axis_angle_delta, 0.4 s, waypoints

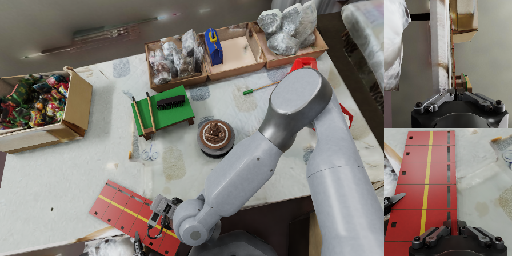R 289 117 20, 32 37 -87, 76 -66 0, 12. L 244 230 11, 100 -6 -1, 1 0 100, 4. Camera 137 -56 851, 45 0 -89, -27 -95 -14

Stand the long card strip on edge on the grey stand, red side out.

right rotation: -0.89 -0.43 0.15 0.1; gripper: 2.7
left position: 0.0 0.0 0.0; gripper: 0.0
